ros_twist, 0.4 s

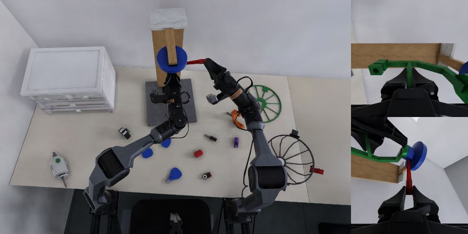R 449 -100 470, 51 75 42, -56 -8 82, 16. L 480 28 363, 99 16 1, -1 -1 100, 10. Camera -6 -3 1088, 37 0 -93, 6 -100 2

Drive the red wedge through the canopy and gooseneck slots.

right_twist: {linear: {x: 0.000, y: 0.002, z: -0.001}, angular: {x: 0.00, y: 0.00, z: 0.00}}
right_gripper: {position: 0.000}
left_twist: {linear: {x: 0.000, y: 0.000, z: 0.000}, angular: {x: 0.00, y: 0.00, z: 0.00}}
left_gripper: {position: 0.000}
